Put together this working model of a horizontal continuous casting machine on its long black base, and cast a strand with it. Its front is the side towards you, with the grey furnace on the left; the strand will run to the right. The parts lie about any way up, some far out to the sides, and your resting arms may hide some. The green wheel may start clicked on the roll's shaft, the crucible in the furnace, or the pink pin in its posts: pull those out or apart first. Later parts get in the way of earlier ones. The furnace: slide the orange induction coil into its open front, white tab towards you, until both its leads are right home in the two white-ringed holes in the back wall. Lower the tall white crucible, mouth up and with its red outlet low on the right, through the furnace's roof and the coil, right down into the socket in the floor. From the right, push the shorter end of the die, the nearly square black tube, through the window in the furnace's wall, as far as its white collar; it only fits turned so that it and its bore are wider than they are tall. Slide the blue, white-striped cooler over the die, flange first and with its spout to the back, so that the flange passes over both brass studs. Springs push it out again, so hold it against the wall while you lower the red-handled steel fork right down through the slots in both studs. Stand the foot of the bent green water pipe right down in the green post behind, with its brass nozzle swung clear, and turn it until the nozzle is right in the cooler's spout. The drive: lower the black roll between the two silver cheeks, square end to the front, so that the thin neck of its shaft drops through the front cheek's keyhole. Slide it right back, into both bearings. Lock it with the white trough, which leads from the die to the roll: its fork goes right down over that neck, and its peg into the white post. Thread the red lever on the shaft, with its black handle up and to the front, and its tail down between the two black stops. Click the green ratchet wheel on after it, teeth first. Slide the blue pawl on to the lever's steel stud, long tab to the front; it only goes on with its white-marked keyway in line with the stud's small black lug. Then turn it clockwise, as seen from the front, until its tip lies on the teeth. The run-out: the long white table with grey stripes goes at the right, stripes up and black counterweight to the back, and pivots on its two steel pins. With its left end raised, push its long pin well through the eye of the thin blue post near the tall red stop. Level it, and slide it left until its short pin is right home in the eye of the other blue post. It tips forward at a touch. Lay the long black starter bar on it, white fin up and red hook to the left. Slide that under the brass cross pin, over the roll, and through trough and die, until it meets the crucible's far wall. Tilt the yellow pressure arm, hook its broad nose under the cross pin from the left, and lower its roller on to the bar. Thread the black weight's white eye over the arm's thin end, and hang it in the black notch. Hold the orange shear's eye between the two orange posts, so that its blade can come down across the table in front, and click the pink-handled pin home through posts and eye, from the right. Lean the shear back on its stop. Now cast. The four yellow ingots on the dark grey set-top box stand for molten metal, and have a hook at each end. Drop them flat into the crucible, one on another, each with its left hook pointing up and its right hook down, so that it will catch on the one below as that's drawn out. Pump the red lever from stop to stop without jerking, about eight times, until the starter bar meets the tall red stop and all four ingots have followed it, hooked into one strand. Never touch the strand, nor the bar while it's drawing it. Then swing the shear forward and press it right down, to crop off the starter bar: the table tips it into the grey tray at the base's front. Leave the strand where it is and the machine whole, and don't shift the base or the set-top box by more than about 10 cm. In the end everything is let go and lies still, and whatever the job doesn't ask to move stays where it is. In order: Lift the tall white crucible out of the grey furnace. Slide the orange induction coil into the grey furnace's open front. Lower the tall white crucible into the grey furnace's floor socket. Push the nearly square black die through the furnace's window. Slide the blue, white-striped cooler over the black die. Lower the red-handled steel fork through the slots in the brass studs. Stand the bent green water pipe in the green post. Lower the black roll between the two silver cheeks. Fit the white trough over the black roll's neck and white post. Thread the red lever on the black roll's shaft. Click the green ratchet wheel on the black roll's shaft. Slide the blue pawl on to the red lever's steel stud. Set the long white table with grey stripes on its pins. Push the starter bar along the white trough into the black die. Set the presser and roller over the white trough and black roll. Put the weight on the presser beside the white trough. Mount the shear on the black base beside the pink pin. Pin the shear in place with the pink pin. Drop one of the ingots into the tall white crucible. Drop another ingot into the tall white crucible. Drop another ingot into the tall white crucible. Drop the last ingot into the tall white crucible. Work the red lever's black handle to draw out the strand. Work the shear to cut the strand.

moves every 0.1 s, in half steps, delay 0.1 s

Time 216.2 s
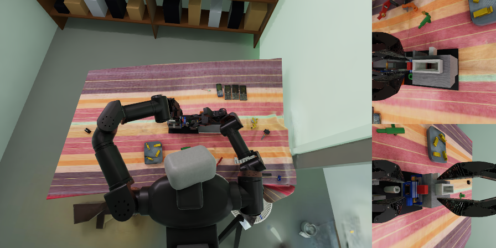C572 R496798348415553502502500600029e579748267 L488780348527596499504500600034e415675304

R514492499 L510466503504502495500
R516492501 L507468502
R510496500 L507478502500500497500
R513494500 L512480503502502493500
